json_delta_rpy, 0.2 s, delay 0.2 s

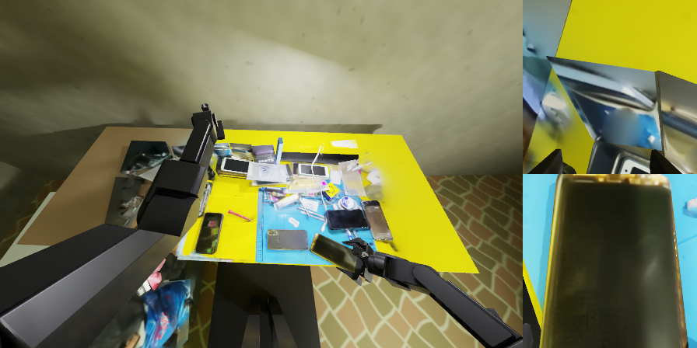R 244 -289 18, 29 59 -75, 89 -45 0, 94. L 698 230 166, 40 11 -91, 25 -97 -1, 50. Base. Camera 218 24 677, 50 0 -87, 0 -100 1

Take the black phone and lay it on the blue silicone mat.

{"right": {"position": {"x": -2.5, "y": -10.4, "z": 33.1}, "rotation": {"roll": -0.1, "pitch": -0.1, "yaw": -0.3}, "grip": 0.96}}
